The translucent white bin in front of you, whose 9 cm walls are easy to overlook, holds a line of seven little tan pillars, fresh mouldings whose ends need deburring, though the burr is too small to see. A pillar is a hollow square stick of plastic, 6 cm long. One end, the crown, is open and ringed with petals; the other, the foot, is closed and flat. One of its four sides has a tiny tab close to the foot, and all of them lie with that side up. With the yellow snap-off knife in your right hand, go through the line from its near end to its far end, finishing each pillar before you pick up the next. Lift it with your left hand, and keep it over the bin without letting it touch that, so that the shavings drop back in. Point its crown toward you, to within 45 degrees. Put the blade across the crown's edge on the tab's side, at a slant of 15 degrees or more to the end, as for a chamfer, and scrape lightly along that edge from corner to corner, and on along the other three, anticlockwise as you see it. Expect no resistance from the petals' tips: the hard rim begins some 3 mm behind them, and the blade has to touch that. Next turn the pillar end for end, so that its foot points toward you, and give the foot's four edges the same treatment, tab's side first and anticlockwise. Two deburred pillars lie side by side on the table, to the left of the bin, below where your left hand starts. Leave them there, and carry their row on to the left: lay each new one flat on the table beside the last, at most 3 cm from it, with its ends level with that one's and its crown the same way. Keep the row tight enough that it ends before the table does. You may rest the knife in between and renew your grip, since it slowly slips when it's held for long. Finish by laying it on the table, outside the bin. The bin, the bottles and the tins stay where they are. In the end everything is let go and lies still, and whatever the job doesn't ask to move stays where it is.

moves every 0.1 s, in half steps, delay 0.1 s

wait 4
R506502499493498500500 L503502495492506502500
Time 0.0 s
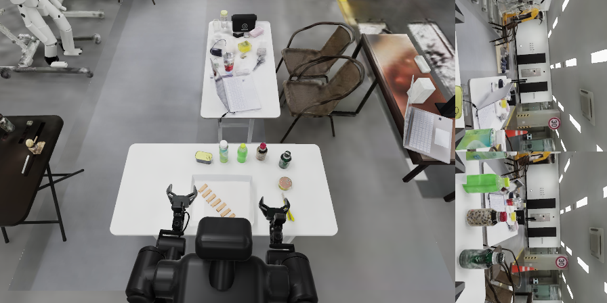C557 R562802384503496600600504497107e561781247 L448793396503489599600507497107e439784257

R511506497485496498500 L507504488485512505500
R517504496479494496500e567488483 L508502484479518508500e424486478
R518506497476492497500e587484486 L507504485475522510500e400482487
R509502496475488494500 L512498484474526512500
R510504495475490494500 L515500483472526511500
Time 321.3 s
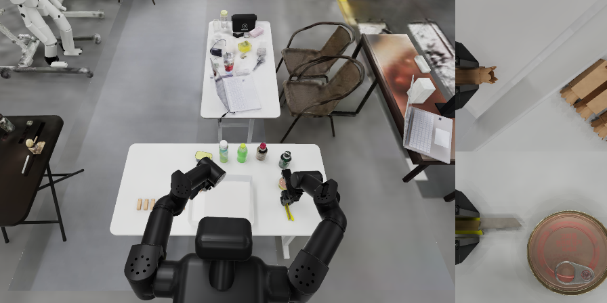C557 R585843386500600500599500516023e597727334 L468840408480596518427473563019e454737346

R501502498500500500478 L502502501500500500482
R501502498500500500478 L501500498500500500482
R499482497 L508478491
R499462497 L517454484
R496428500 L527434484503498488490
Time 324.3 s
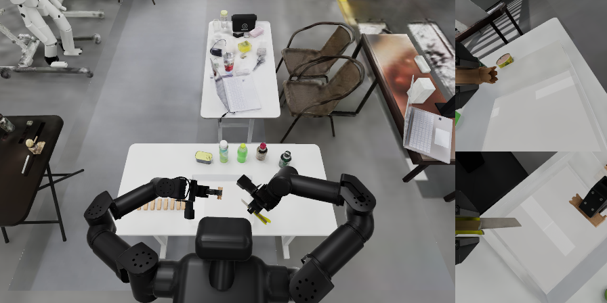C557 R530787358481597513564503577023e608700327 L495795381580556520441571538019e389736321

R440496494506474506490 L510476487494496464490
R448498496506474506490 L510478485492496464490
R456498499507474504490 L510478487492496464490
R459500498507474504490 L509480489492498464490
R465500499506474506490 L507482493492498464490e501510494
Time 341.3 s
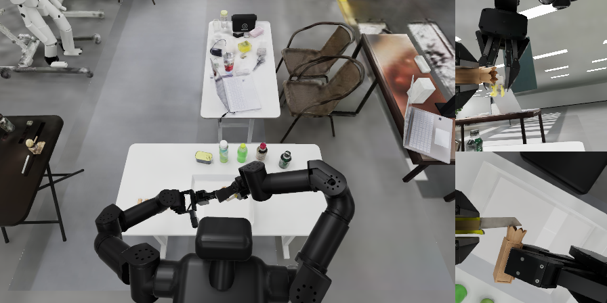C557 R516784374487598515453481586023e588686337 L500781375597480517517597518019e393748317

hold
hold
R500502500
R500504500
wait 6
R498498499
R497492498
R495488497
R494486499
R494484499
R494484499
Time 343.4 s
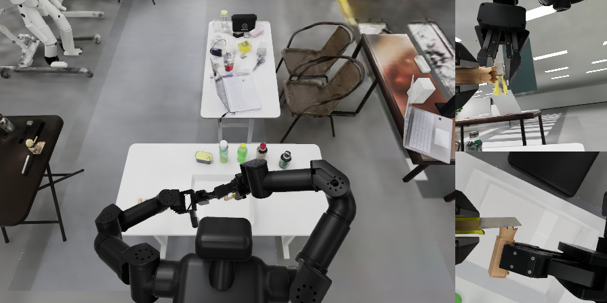C557 R514781371479598505462487592023e591688336 L501780374597480516517597518019e393748317

R509514475468522518490 L499504502
R506514475471522517490 L498502503
R503514476471522517490 L498500503
R499514478469522519490 L498500503
R498514480468522518490
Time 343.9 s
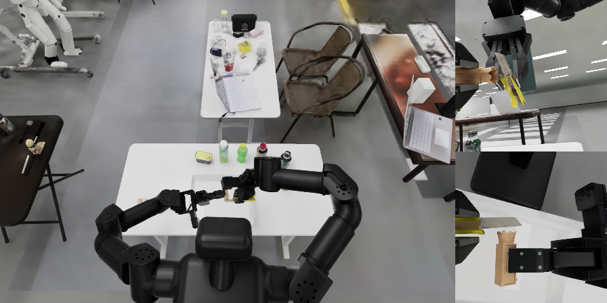C557 R514783366463592486481507598023e598696334 L501780374597480516517597518019e394749318

R497514482468522518490
R494512482469522519490
R494512482469522519490
R495510485469520519490
R497510489474516515490
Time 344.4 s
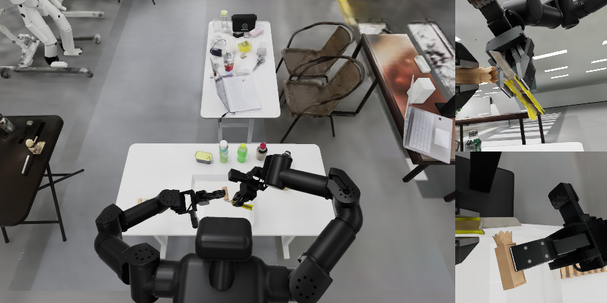C557 R512785363445579473497531595023e602704333 L501781374597480516517597518019e394749318

R499508494478514512490
R499504497486508508490
R502504501493502503490
R502502501
R501502503
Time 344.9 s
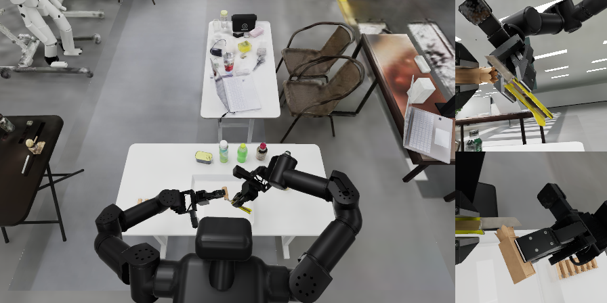C557 R512787364439573469501539592023e603708332 L501781375597480516517597518019e394749317

R502502501
R504500500
R504500500
R504500500
hold
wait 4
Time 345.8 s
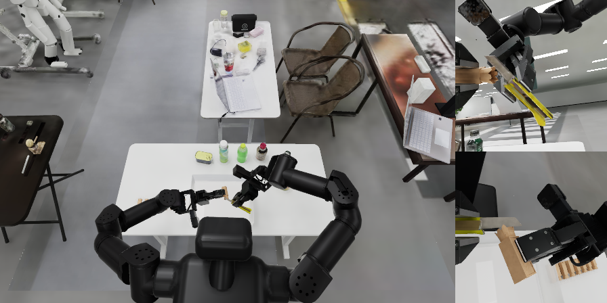C557 R512787364439572468500540592023e602708332 L501780375597480517517597518019e393749317

hold
R504500500
R504500500
hold
R497502501
R493504500
R488506500
R486508500
R484508499
R484506499
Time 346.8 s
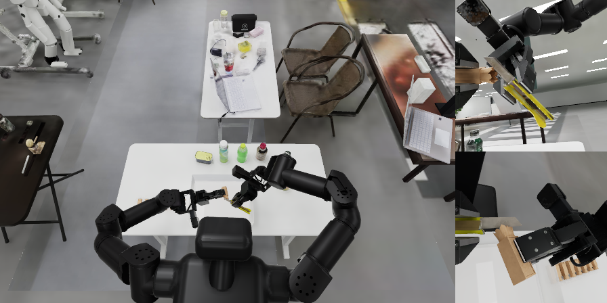C557 R511788363439572468500541591023e602708333 L501781375597480516517597518019e393749317

R484506499
R484506499
R487502490
R491498480
R495490466 L499504502
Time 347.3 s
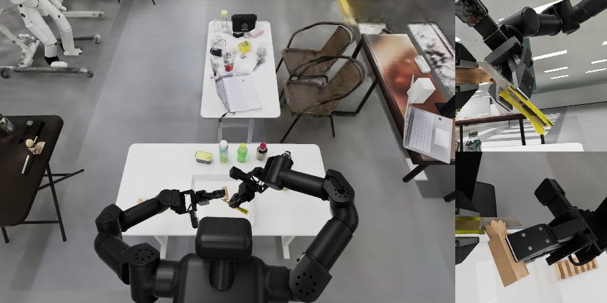C557 R508789362439573470502540592023e601709334 L501780374597480516517597518019e394749318

R496488465 L498504503
R495490474 L498502503
R494494482505502496490 L498502503458508492490
R497496486511506490490 L499502502414518487490
R495494485512504489490 L500502504402522484490
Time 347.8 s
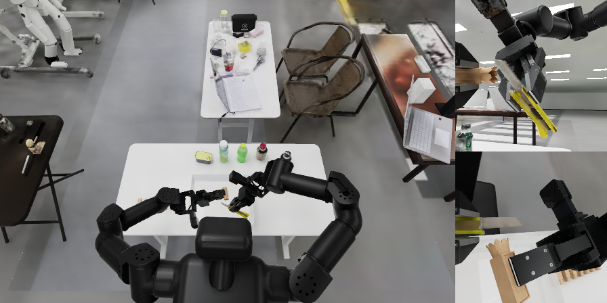C557 R509788358441577475506536593023e603707332 L501780374597480516523596485019e396749319

R497494486512504489490 L497502505402522484490
R495494485512504489490 L499506502409520488490
R494494487506502494490 L497508501443512493490
R495494490507502493490 L500508496448512493490
R496498491506500494490 L500502500453510492490
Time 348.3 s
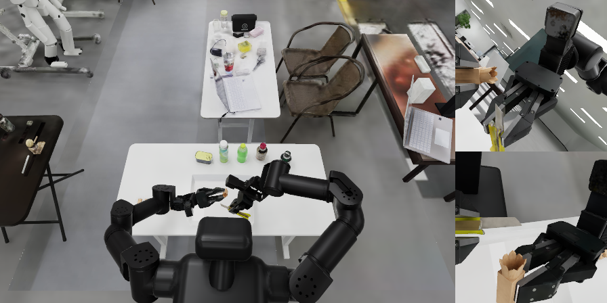C557 R509788357448584486515526596023e603704332 L501780375596479517526559423019e402751324

R493492489506500494490 L501504494449514492490
R496496491505500496490 L499502497453512492490
R496494491507500493490 L503504492444514491490
R495496492503500495490 L500502496453512492490
R493494493506500494490 L501502491435516490490
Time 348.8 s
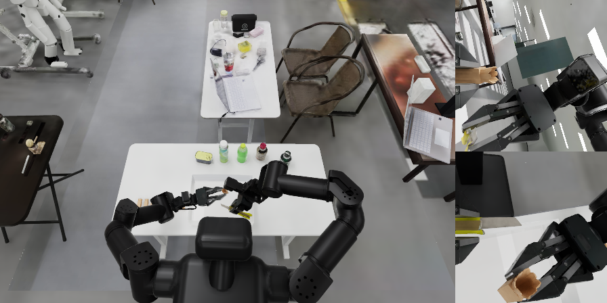C557 R509787357452587491518519596023e602702332 L501781375597479516519517403019e401748325

R497498498511504490490 L498500499408520485490
R495496497513504487490 L501494491398524481490
R494496499513504487490 L500492493398522481490
R494496499513504487490 L499488497400522483490
R494498499510504487490 L500486500401522481490e487458513
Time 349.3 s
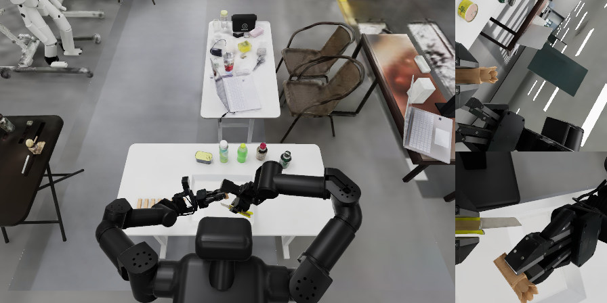C557 R510787359462593505526505596023e599700334 L501783374597480516498431427019e395742325

R494498499509502489490 L501484503403520482490e497462520
R496498500508502491490 L500490500403522482490
R496498495505500496490 L498492503445512489490
R495500492 L499496506489504498490
R495500492
